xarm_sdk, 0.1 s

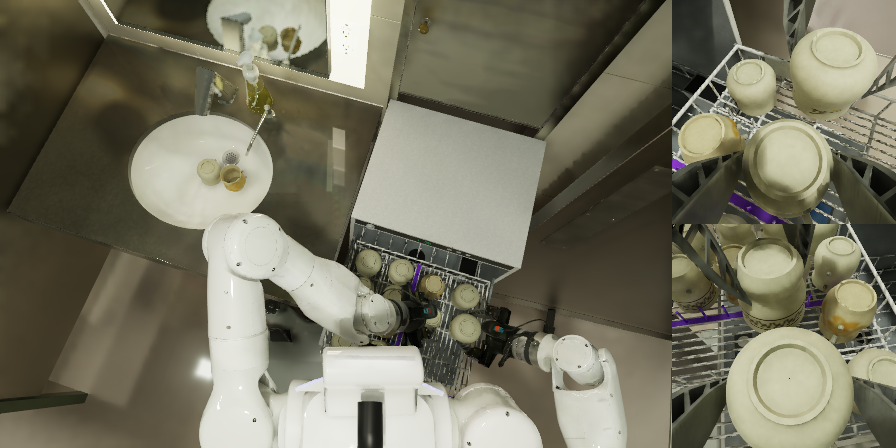R 192 -269 -27, 28 58 -77, 90 -43 0, 71. L 217 -177 -25, 10 -63 -77, -99 -15 0, 57. Camera 80 46 1135, 31 2 -95, 3 -100 -1
right.set_servo_cartesian([191.7, -268.9, -26.5, 180.0, -40.0, 64.4])
right.set_gripper_position(703)
left.set_servo_cartesian([217.4, -177.1, -25.2, 179.9, -39.5, -81.0])
left.set_gripper_position(562)

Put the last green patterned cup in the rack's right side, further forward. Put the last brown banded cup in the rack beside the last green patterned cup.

right.set_servo_cartesian([191.8, -269.2, -26.4, 179.9, -40.0, 64.4])
right.set_gripper_position(595)
left.set_servo_cartesian([218.3, -178.2, -25.3, 179.9, -39.7, -81.0])
left.set_gripper_position(451)
